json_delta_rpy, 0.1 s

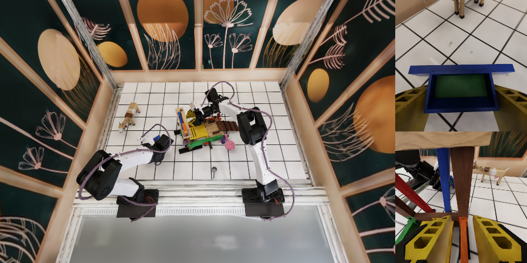R 385 59 112, -26 91 -31, 96 27 -2, 34. L 249 266 41, 55 41 -73, 61 -79 1, 80. Camera -182 3 951, 51 1 -86, -1 -100 -1

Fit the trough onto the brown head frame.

{"right": {"grip": 0.36}, "left": {"grip": 0.42}}
